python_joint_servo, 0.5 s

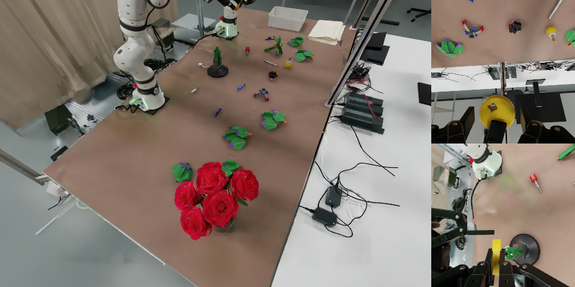R joints 9 19 43 -81 22 91 -35, 323 8 449, -48 32 -82, 86 1 -50, 12. L joints -146 -10 60 -117 70 101 76, 301 11 436, 84 1 -54, 2 100 6, 63. Camera 859 -1159 866, -32 51 -80, 86 50 -3
right.servo_j([0.155, 0.335, 0.759, -1.408, 0.389, 1.596, -0.613])
right.gripper.move(0.012)
left.servo_j([-2.549, -0.179, 1.042, -2.042, 1.228, 1.767, 1.318])
left.gripper.move(0.063)

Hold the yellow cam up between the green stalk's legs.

right.gripper.move(0.000)
left.servo_j([-2.534, -0.195, 0.933, -2.009, 1.193, 1.671, 1.327])
left.gripper.move(0.062)
